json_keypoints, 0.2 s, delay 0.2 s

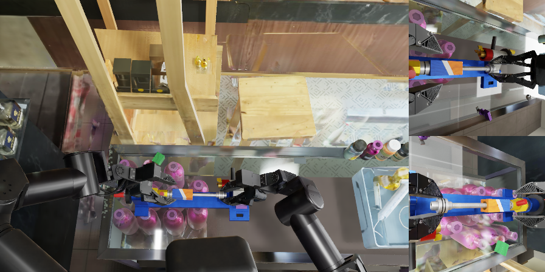R 359 -78 82, -1 65 -76, 100 1 -1, 26. L 358 103 120, -1 -67 -75, -100 -1 2, 52. Camera 52 12 1342, 39 -1 -92, 2 -100 2
{"right": {"points": [360.6, -155.8, 172.5, 336.2, -77.7, 81.8, 382.4, -77.4, 81.3]}, "left": {"points": [359.3, 183.4, 209.6, 322.4, 103.1, 120.9, 394.2, 103.8, 119.5]}}

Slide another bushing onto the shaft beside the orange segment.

{"right": {"points": [361.0, -130.7, 173.6, 350.1, -52.5, 82.6, 370.1, -52.4, 82.5]}, "left": {"points": [359.0, 183.4, 209.7, 322.3, 103.0, 120.8, 394.3, 103.7, 119.6]}}
